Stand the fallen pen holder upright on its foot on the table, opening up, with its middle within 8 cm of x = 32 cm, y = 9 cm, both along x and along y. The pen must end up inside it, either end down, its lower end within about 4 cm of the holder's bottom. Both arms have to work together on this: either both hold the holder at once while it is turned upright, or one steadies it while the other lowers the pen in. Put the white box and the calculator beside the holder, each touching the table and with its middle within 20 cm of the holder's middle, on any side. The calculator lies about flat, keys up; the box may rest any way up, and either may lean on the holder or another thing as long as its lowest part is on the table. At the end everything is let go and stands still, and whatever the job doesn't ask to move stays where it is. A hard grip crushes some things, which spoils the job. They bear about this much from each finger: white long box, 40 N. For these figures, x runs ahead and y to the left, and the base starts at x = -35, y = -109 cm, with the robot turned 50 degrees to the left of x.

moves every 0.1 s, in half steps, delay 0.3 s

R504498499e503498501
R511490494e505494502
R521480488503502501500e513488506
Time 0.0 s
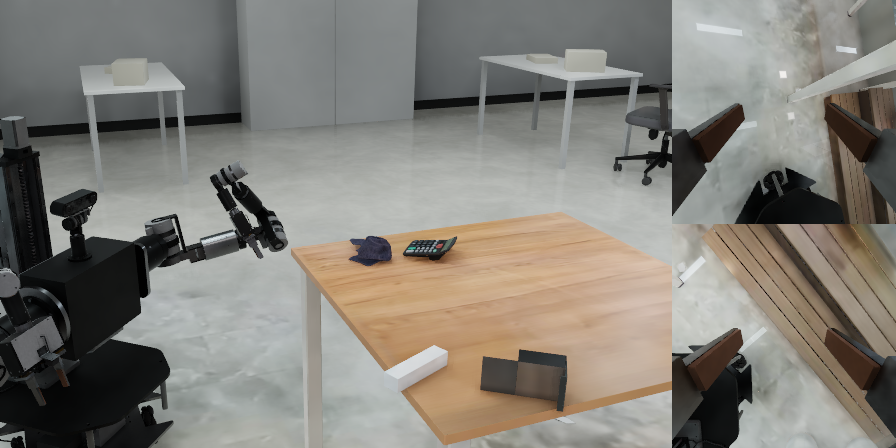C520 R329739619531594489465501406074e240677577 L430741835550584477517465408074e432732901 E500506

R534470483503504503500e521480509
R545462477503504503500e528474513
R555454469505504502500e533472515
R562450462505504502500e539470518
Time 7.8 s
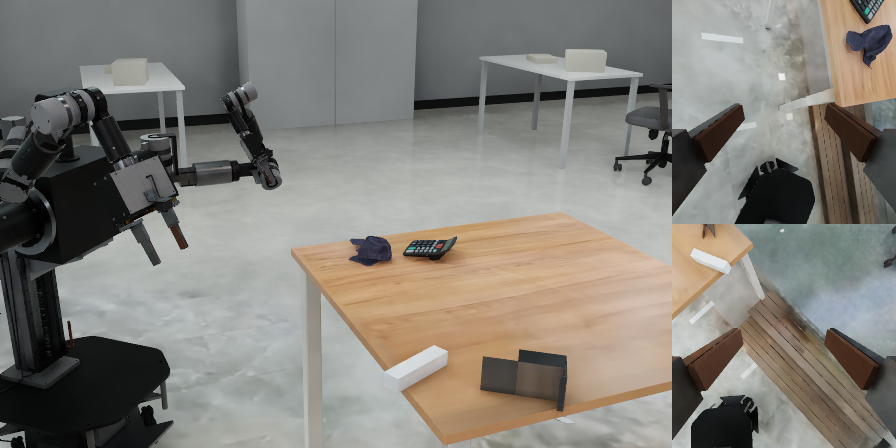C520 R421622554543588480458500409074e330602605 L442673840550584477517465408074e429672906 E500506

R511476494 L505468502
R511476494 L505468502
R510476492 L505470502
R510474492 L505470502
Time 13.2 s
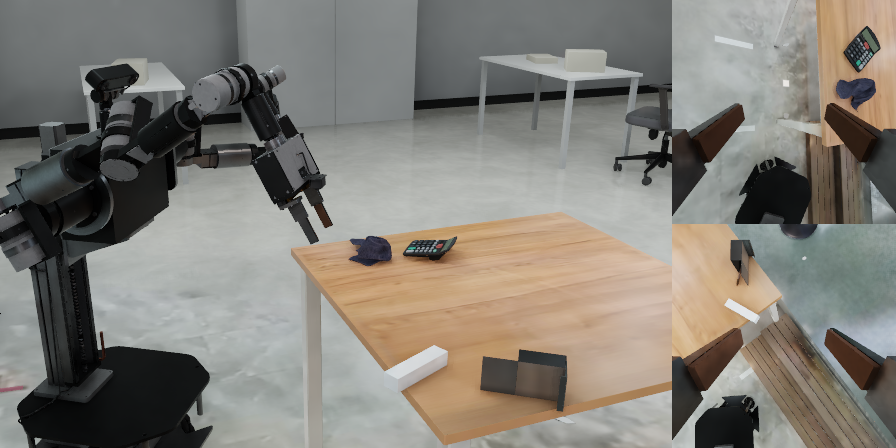C520 R490612555546588487471500404074e391588595 L469660844552584484529465411074e442659910 E486536

B521496509
B521496509
B521496509
B520496509
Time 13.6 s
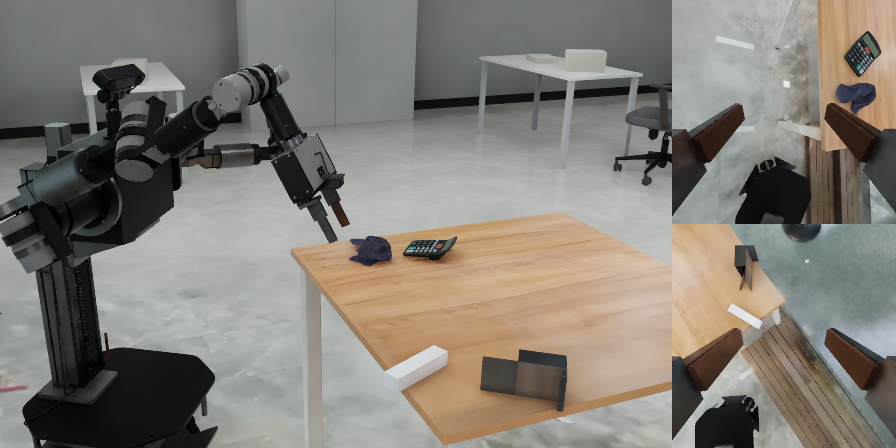C520 R499612556546588487473500404074e399588594 L473660845553584485531465412074e444659910 E486536

B520496510
B520496510
B521496510
B521496510
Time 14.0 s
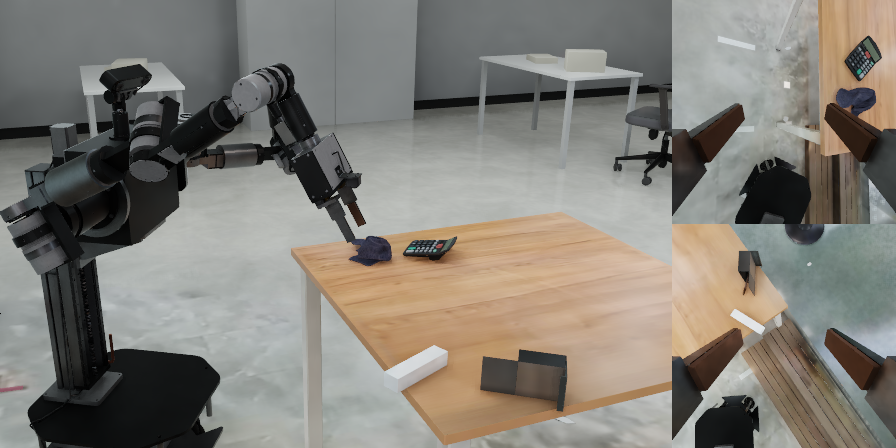C520 R506612557546588488474500403074e405588593 L475660845553584486532465412074e446659910 E486536

B521497509
B521497509
B521497509
B521497509
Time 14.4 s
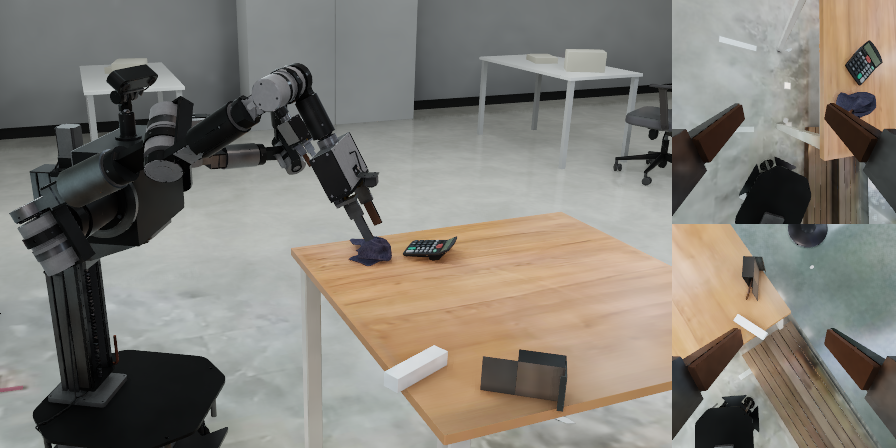C520 R515612558546588489476500403074e413588593 L479660846553584487534465413074e448659910 E486536

B521497510
B521498510
B521498510
B521498510
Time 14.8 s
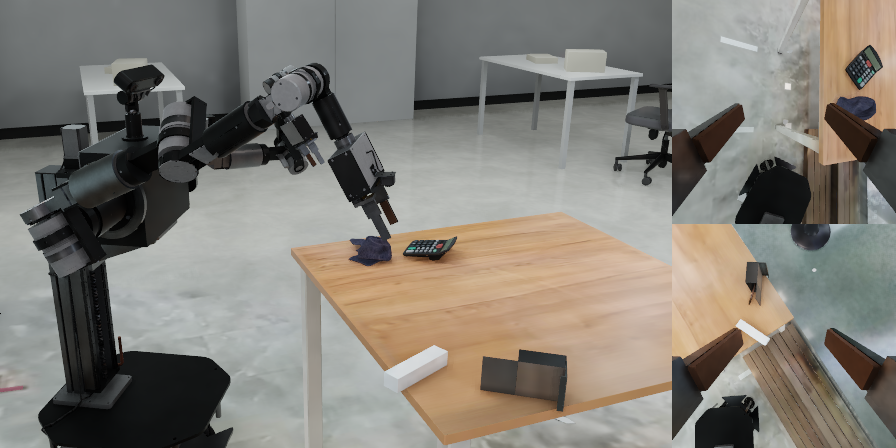C520 R522612559546588490477500403074e421588592 L482660847553584488535465413074e450659910 E486536

B521498509
B521498509
B521498509
B521498509
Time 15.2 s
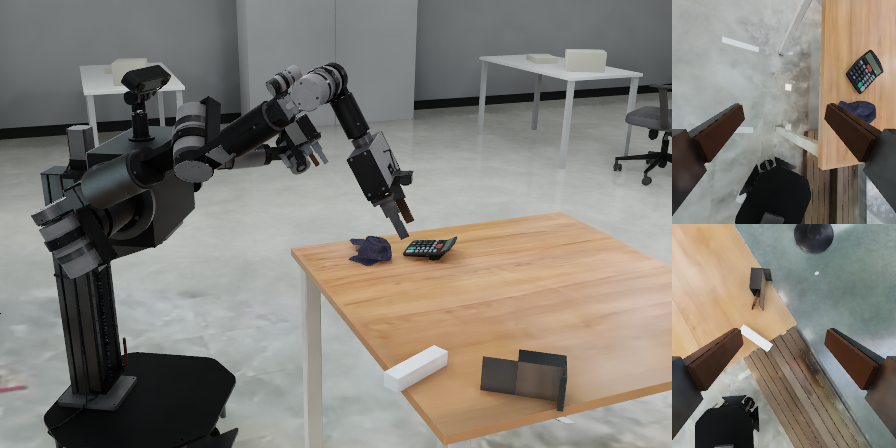C520 R530612561547588490479500402074e428588592 L485660848554584489537465414074e452659910 E486536

B521498510
B522498510
B522498510
B522498510
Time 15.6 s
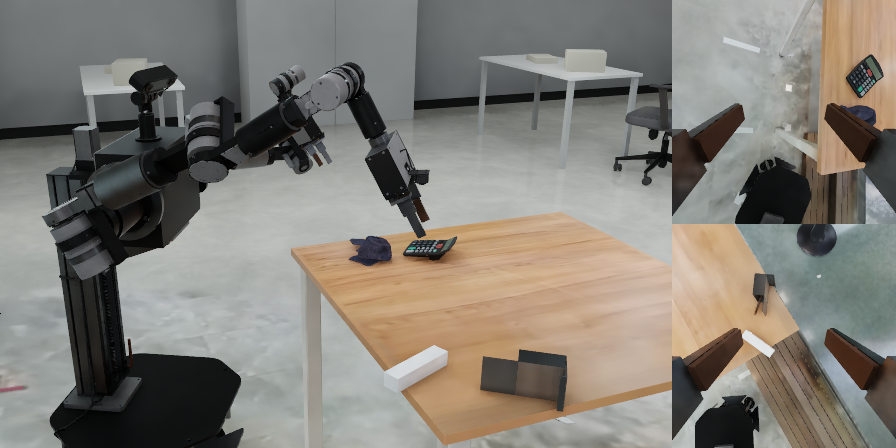C520 R538612562547588491481500402074e435588592 L488660848554584490538465414074e454659911 E486536

B521498509
B521498509
B521499509
B521499509
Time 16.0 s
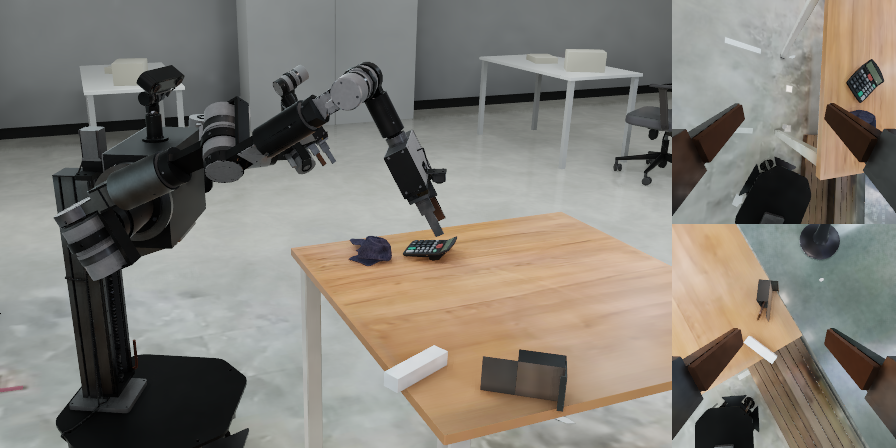C520 R546612564547588492482500402074e442588592 L491660849554584491540465415074e456659911 E486536

B521499510
B521498510
B521498510
B521498509
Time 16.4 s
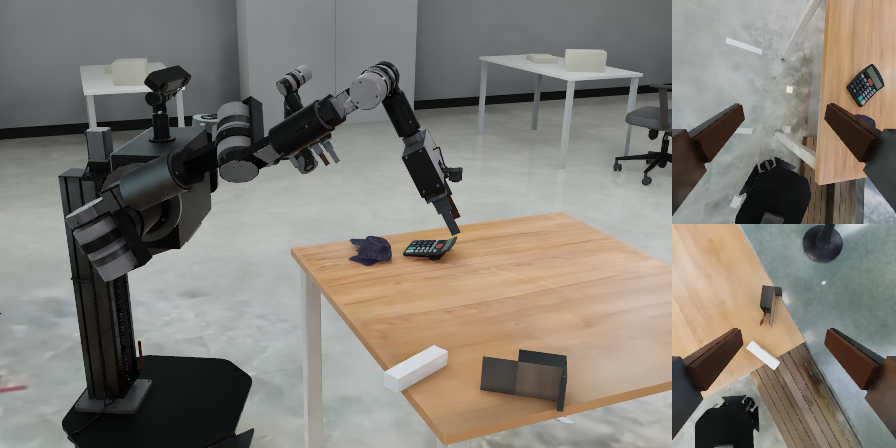C520 R552612566547588493484500401074e449588592 L493660850554584491541465416074e458659911 E486536

B522498509
B522498509
B522498510
B521498510
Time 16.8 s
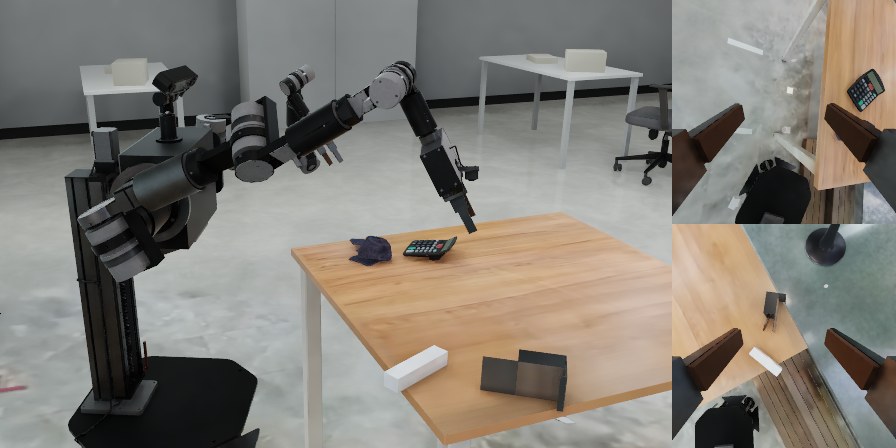C520 R561612568547588494486500401074e457588593 L497660851554584492542465416074e460659912 E486536

B521498510
B521498510
B521498509
B521498509
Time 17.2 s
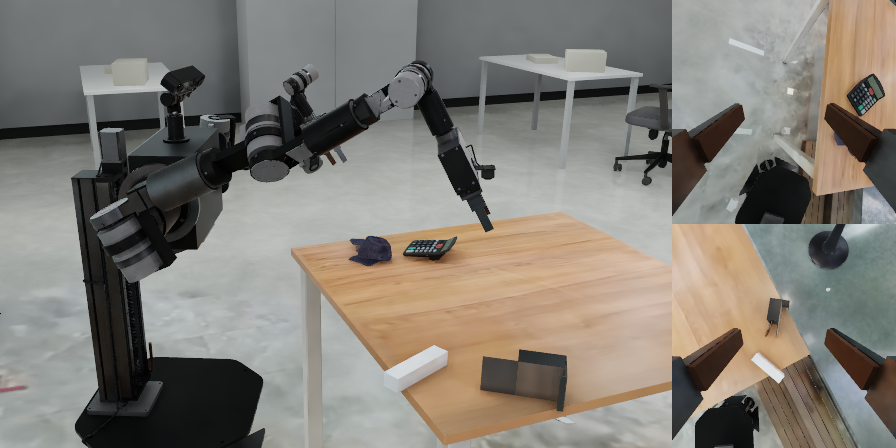C520 R569612570547588494487500401074e464588593 L500660853554584493544465417074e462659913 E486536

B522498509
B521498509
B522498510
B521498510
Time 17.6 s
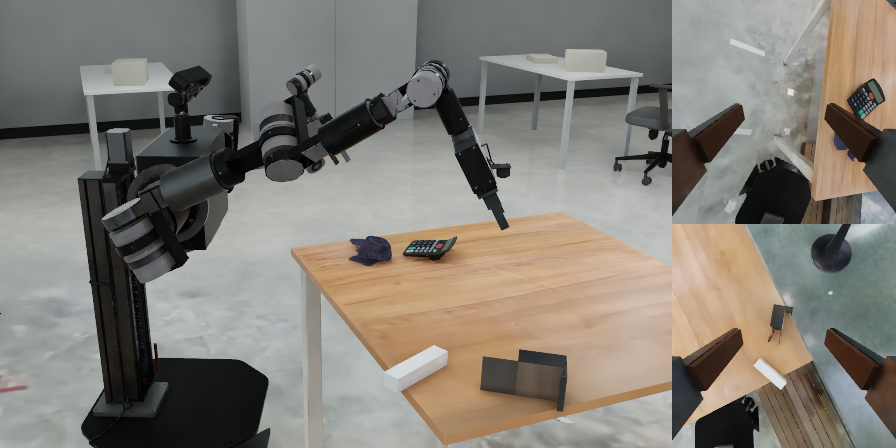C520 R575612572547588495489500401074e470588594 L502660853554584494545465418074e464659913 E486536

B521498510
B521498510
B521498509
B522498509
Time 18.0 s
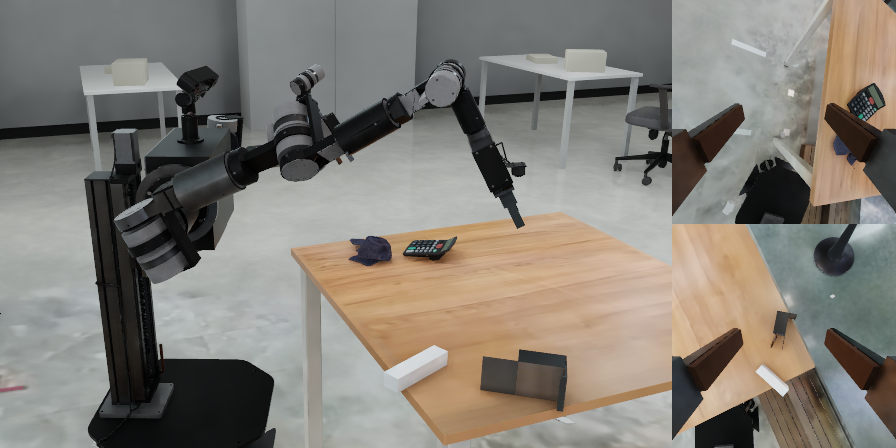C520 R584612575547588496491500400074e479588595 L505660855554584495546465419074e466659914 E486536

B522498509
B522498509
B522498510
B521498510
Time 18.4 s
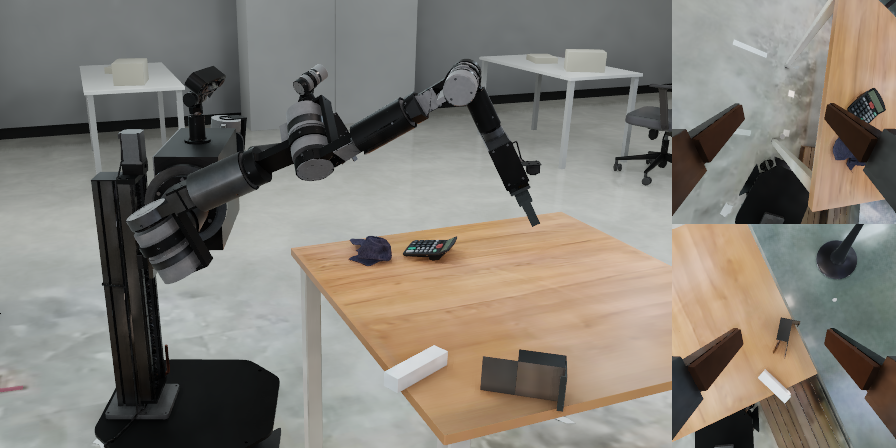C520 R591612578547588497492500400074e485588595 L508660856555584496548465419074e467659914 E486536

B521498510
B521498510
B521498509
B516499507
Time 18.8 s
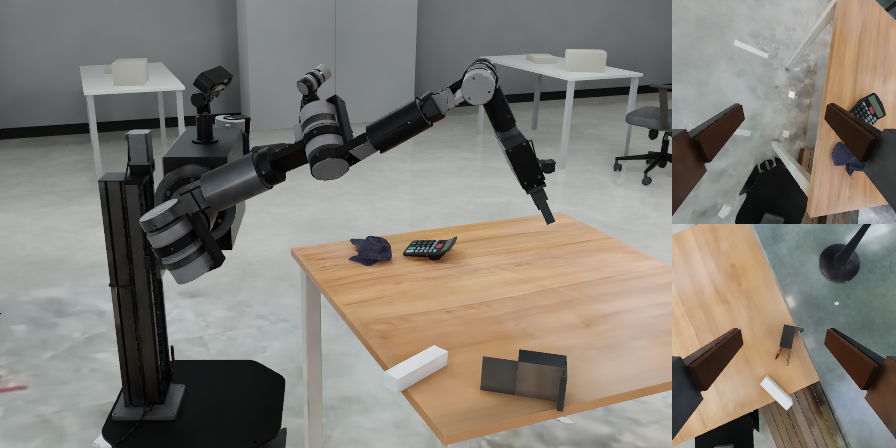C520 R598612580547588497494500400074e492588596 L511660857555584497549465420074e469659915 E486536

B512499504
B507500503
hold
hold
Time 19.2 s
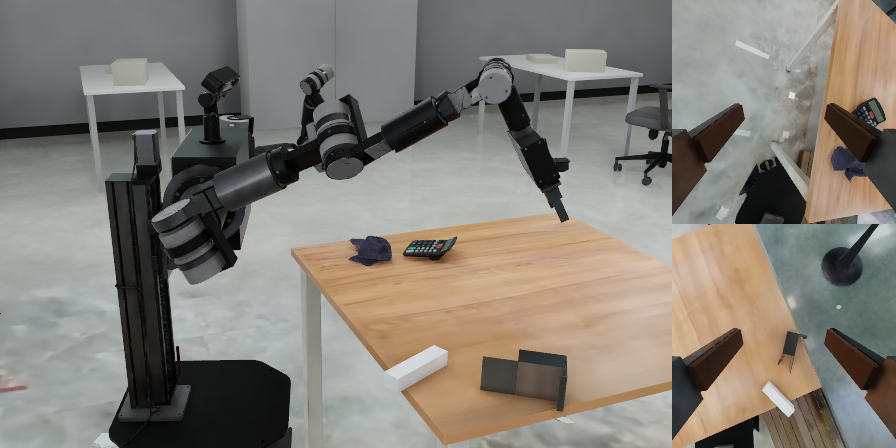C520 R606612583547588498495500400074e499588597 L514660859555584498550465421074e471659915 E486536

hold
hold
hold
L502500500e500500500
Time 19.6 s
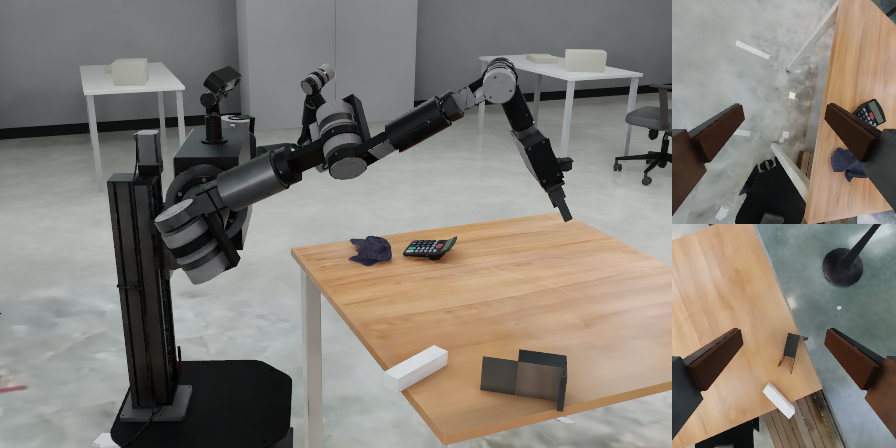C520 R606612583547588498496500400074e500588598 L514660859555584498550465421074e472659915 E486536

L505500495496498501500e503498497
L508502488493494504500e509498494
L512504481491490504500e514496489
L515504476489488505500e517496486
L518506469485484505500e519496484
L521506465483482508500e522494481
L524508460484480510500e526494478
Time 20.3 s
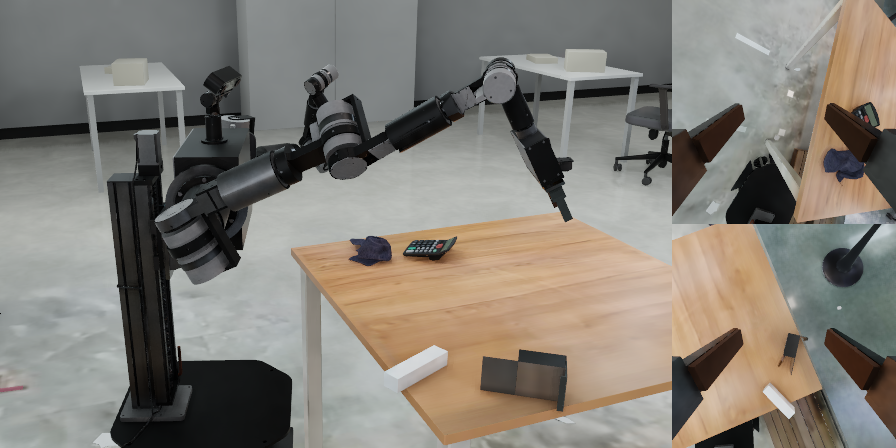C520 R606612584547588498496500400074e500588598 L516661856553585496556462426074e474658914 E486536

L527510453482476510500e529494473
L526512449480474511500e529496471
L527512447478472513500e530496469
L529514445478470513500e532494466
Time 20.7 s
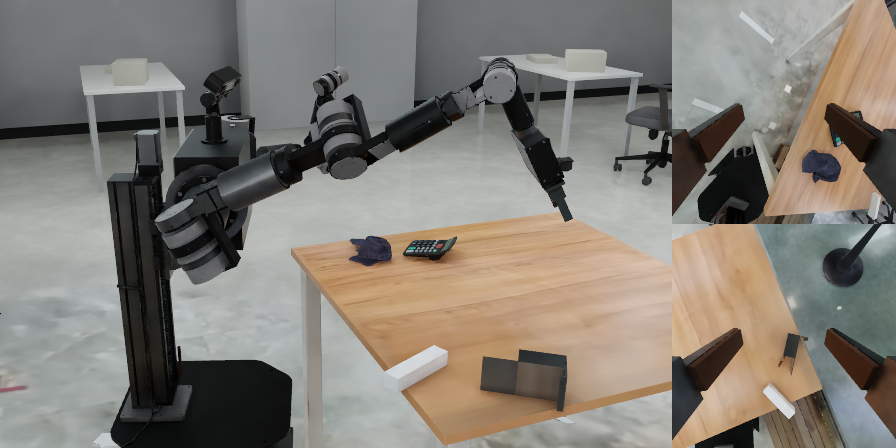C520 R607612584547588498496500400074e500588598 L521663847548588492570457444074e479657909 E486536

L528516441480468513500e533492464
L527518437481466514500e535490462
L527520435481464516500e534490458
L526520433481462516500e533490456
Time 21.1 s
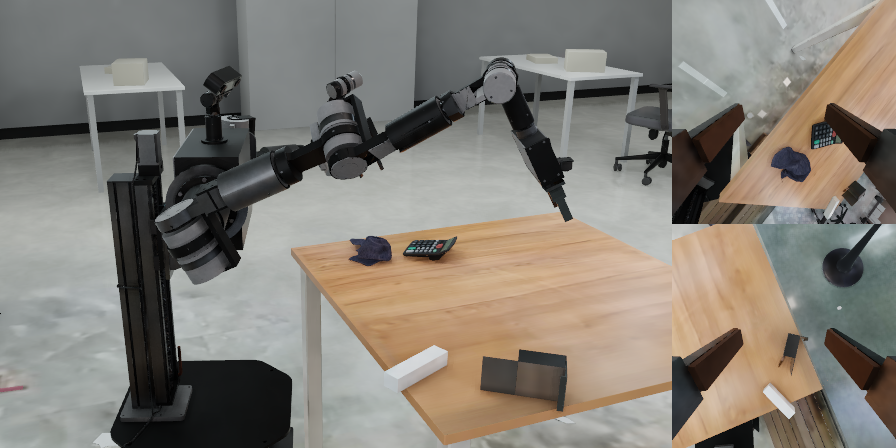C520 R607612584547588498496500400074e500588598 L527666834541590488585457469074e486656902 E486536

L526522433483462516500e533490456
L524524433485460516500e531490454
L522524432485458516500e531490452
L522524432487458515500e528490451
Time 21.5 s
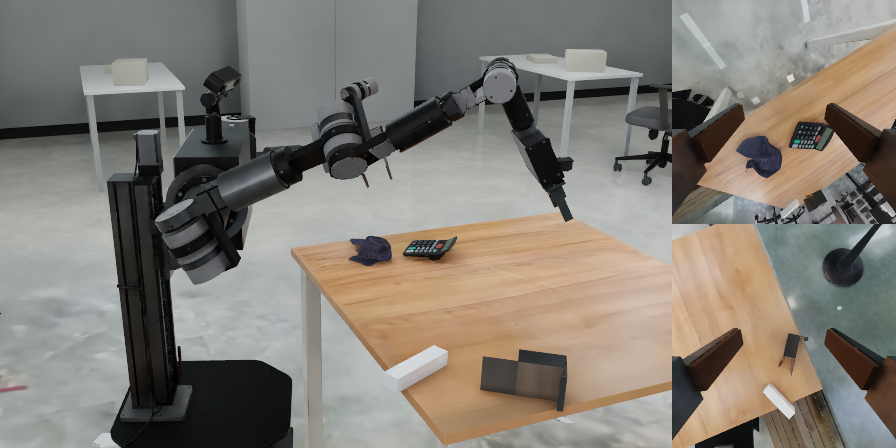C520 R607612584547588498496500400074e500588598 L533671820534593486594466501074e493654892 E486536

L520526434489458515500e526490451
L519528437488458513500e524490452
L517528437490458512500e522490452
L515526439492460512500e522488450
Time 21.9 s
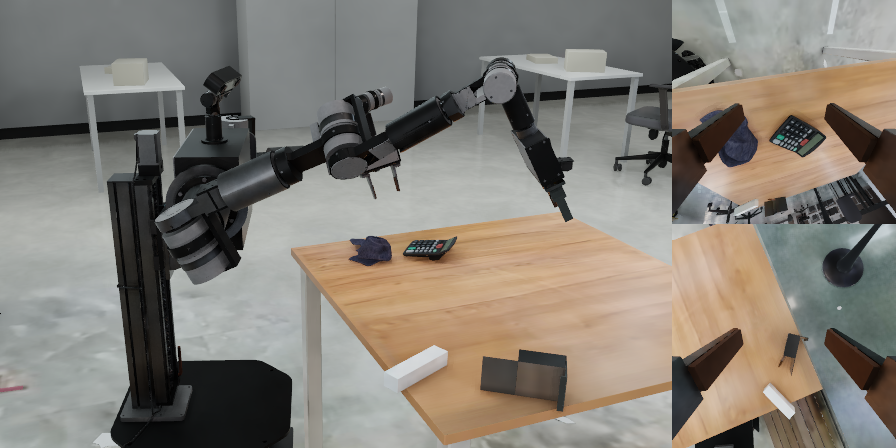C520 R607612584547588498496500400074e500588598 L538676805528595486591479535074e499652882 E486536

L514526444494462511500e520488453
L513526448494462510500e517490455
L512524450493462508500e515490458
L510522453495464507500e513490458
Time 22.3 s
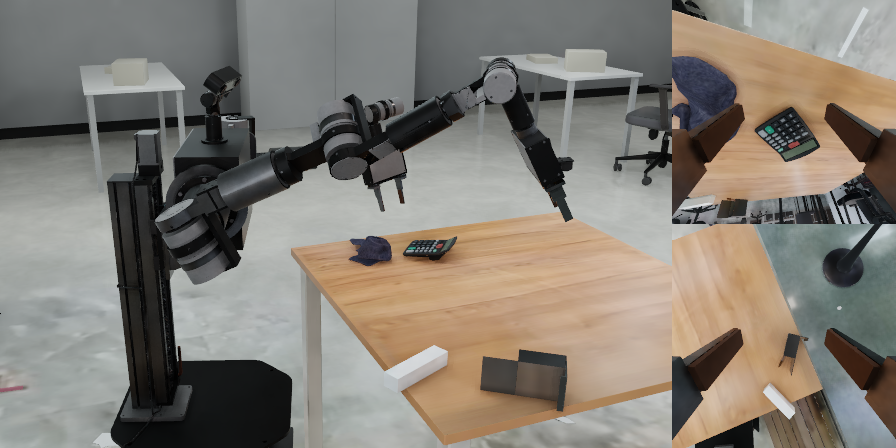C520 R607613584547588498496500400074e500588598 L542682793523597488577490563074e504650872 E486536

L509522457497468507500e511490459
L508520463497472505500e511492465
L507518468499474504500e508494470
L506516472498476502500e508494472
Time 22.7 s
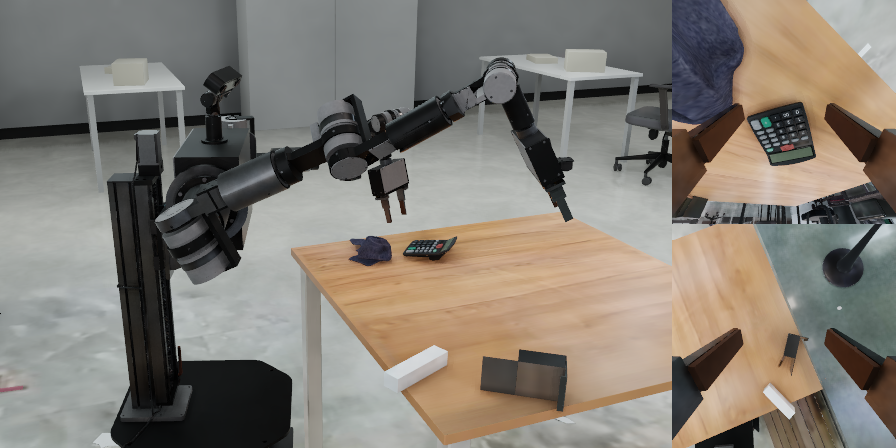C520 R607613584547588498496500400074e500588598 L544688782521597490557496582074e507649864 E486536

L505512476498480502500e506494478
L504510483498486502500e504494483
L503506487498490500500e503496487
L502504491500494500500e502498491
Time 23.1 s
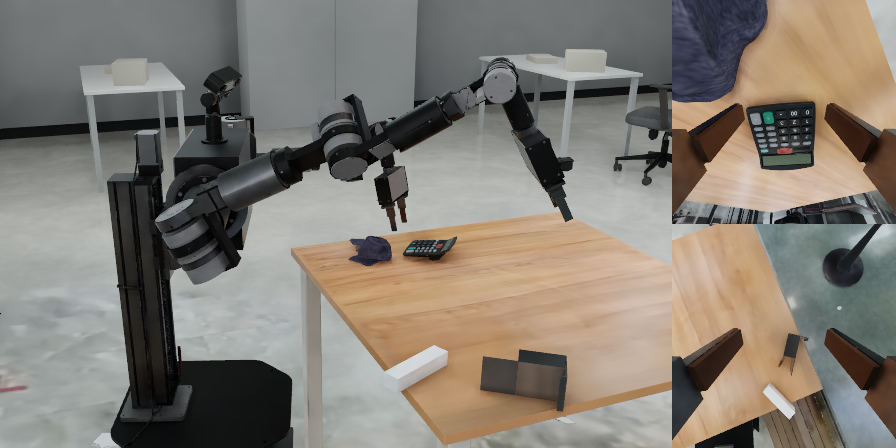C520 R607613584547588498496500400074e500588598 L545691777520598492543498590074e508648858 E486536

L501500496e501498494
hold
hold
hold
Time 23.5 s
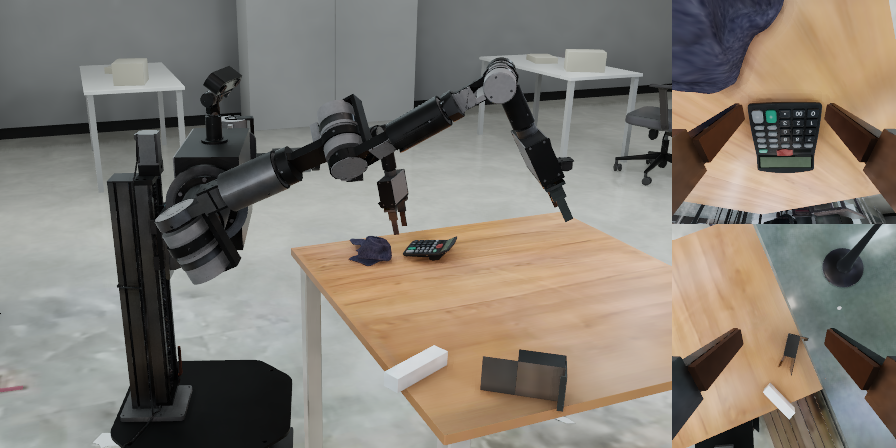C520 R607613584547588498496500400074e500588598 L546692774520598493538499593074e509647856 E486536

hold
L504510501
L509522502
L507522503
L502522502
L500526500
L500528500
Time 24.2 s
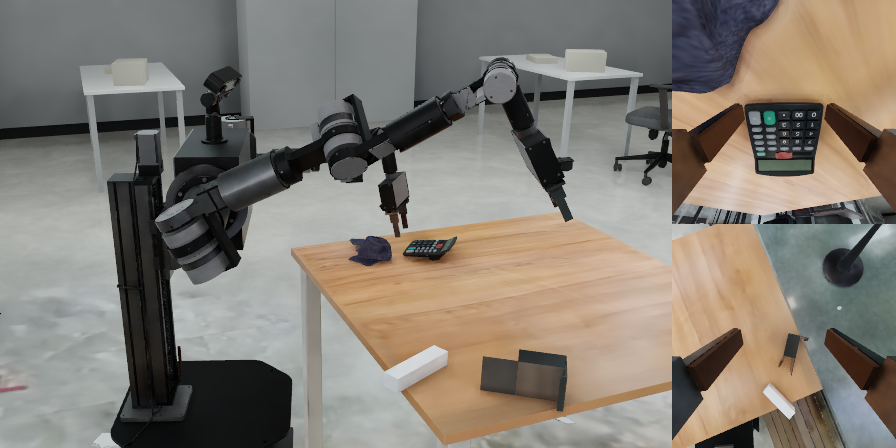C520 R607613584547588498496500400074e500588598 L547695775520598493537499593074e508649856 E486536

L500524500
L500524500
L500526500
L500528500
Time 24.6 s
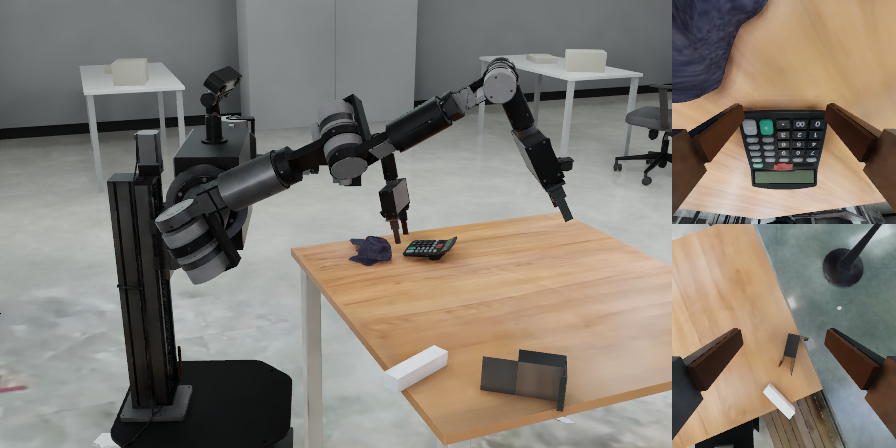C520 R607613584547588498496500400074e500588598 L547700775520598493537499593074e508652856 E486536

L502524500
L511512495
L521504491
L519500492
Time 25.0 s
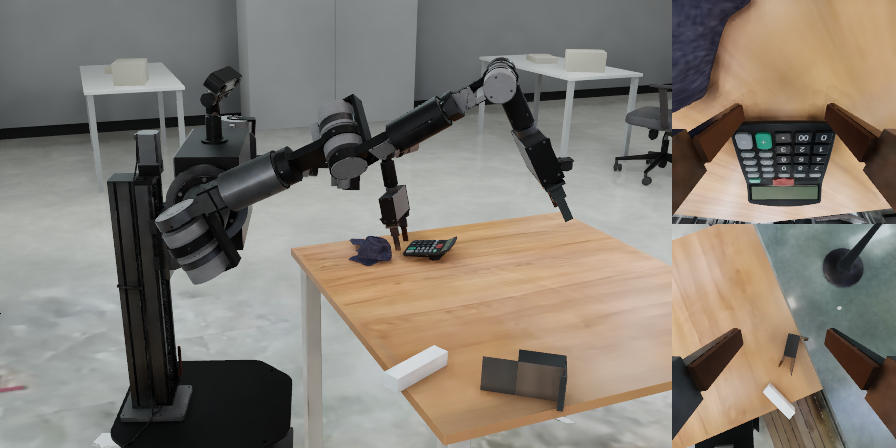C520 R607613584547588498496500400074e500588598 L548706774520598493537499593074e508655856 E486536

L519500492
L524500487
L525498484
L522498487
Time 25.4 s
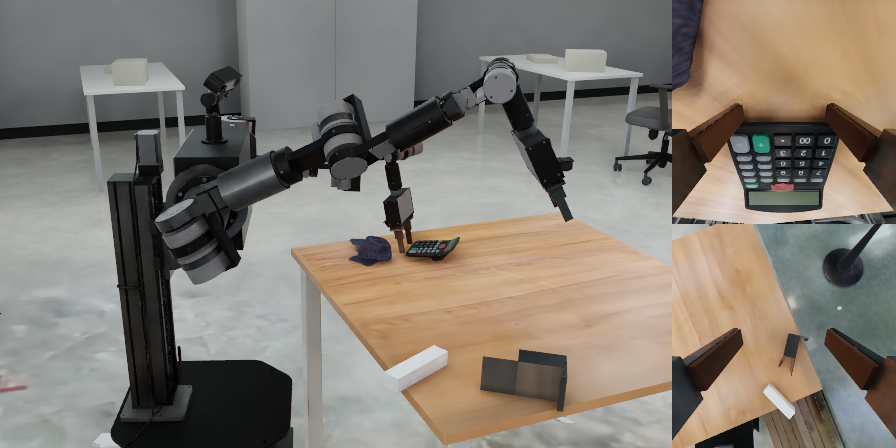C520 R607613584547588498496500400074e500588598 L551707773520598493537499593074e508655854 E486536

L520500487
L522500487
L524498487
L522498487
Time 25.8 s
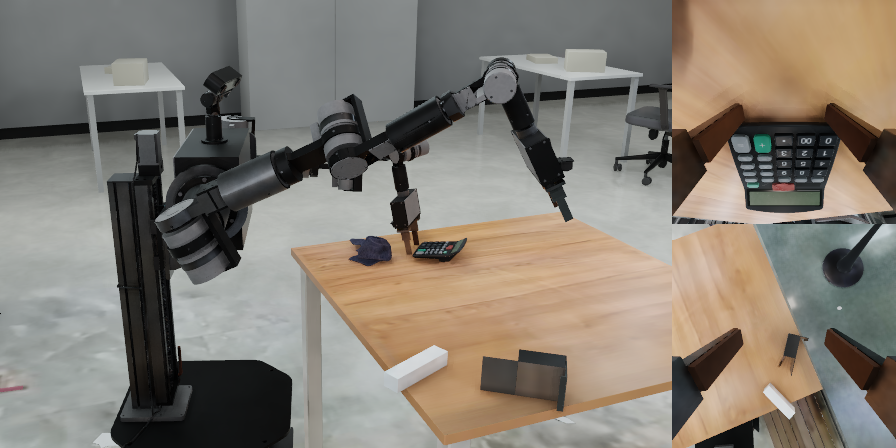C520 R607613584547588498496500400074e500588598 L556707770520598493537499593074e509654850 E486536

L521498485
L523500485
L524500487
L522498487
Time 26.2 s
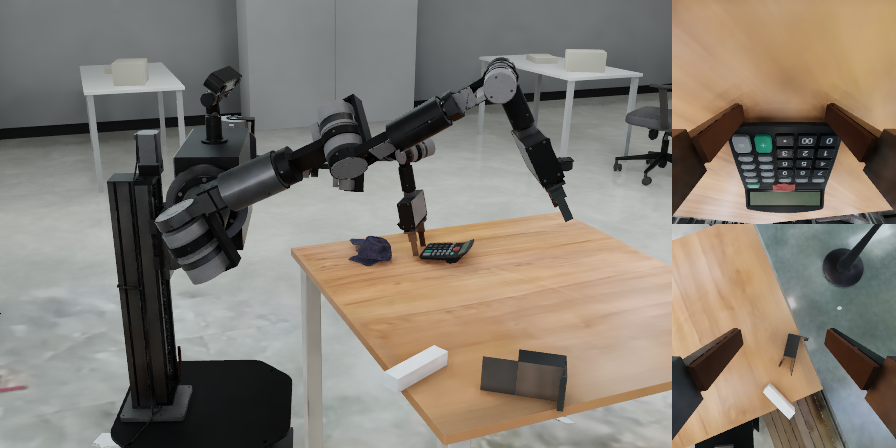C520 R607613584547588498496500400074e500588598 L562707767520598493537499593074e509652845 E486536

L521498485
L523498485
L524500487
L522500487
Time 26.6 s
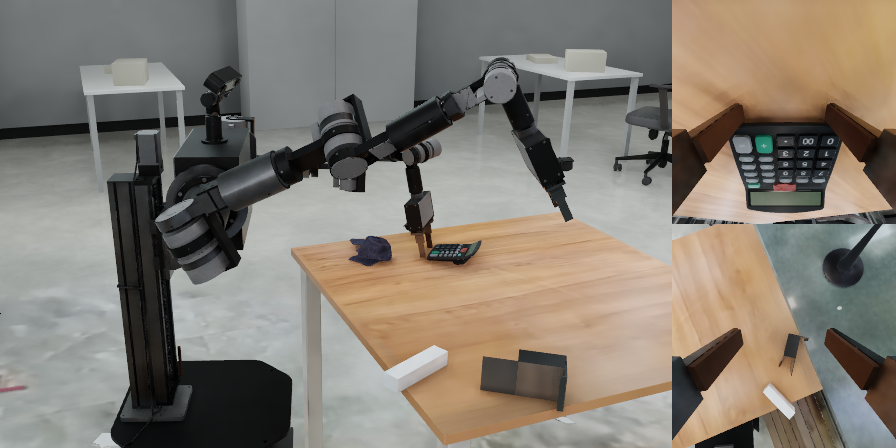C520 R607613584547588498496500400074e501588598 L567707764520598493537499593074e510651840 E486536

L522498487
L521498485
L523500485
L522500487
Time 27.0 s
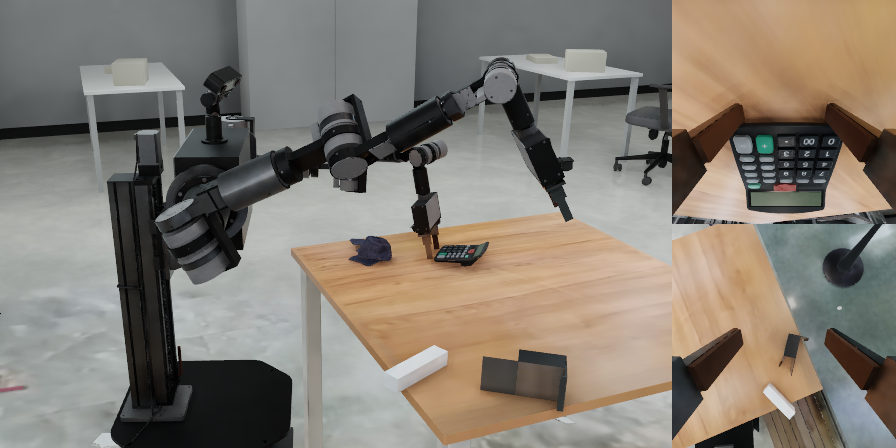C520 R607613584547588498496500400074e501588598 L572707761520598493537499593074e510650835 E486536

L522498487
L523496485
L523496485
L518498488
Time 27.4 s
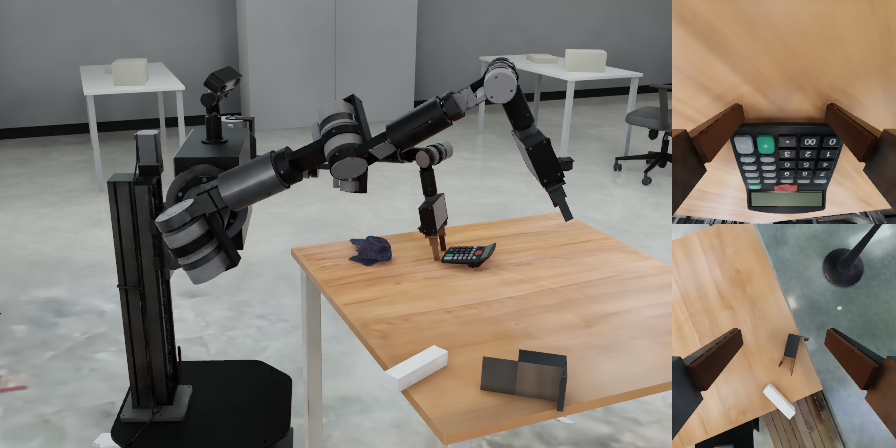C520 R607613584547588498496500400074e501588598 L576707759520598493537499593074e510648829 E486536

L503488495
L494476501
L493472504
L494478501
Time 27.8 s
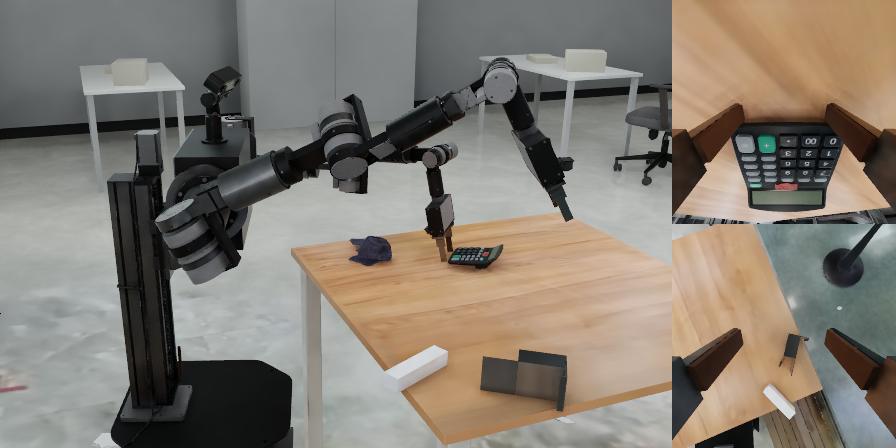C520 R607613584547588498496500400074e501588598 L580706756520598493537499593074e509646823 E486536

L494478501
L493474504
L491474504
L493476504
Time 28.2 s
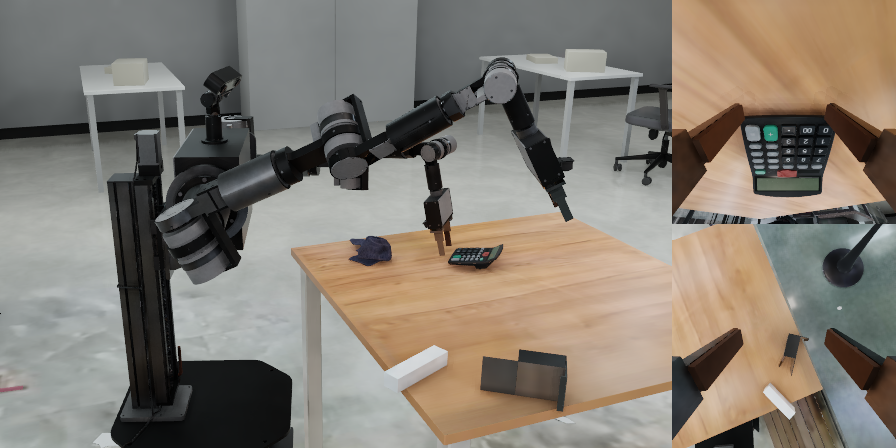C520 R607613584547588498496500400074e501588598 L578702757520598493537499593074e510644824 E486536

L493476504e501476512
L493474504e501474514
L493472508
L493476504
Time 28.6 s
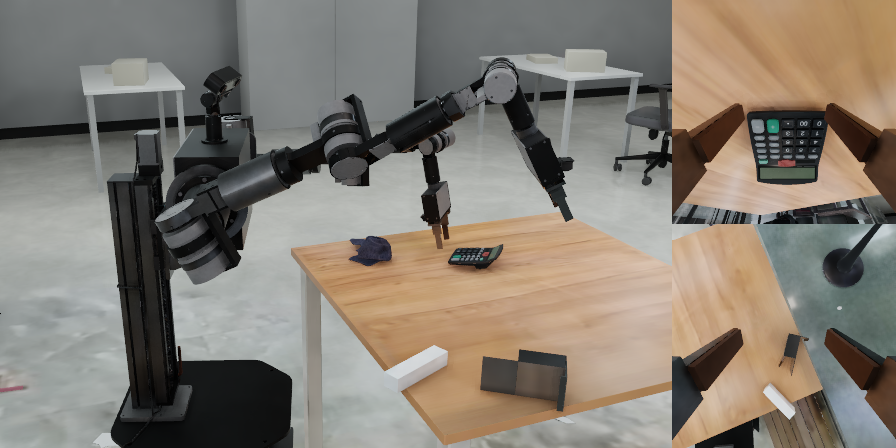C520 R607613584547588498496500400074e501588598 L576696757519598493537499593074e510641826 E486536

L496488501
L500496500
hold
hold
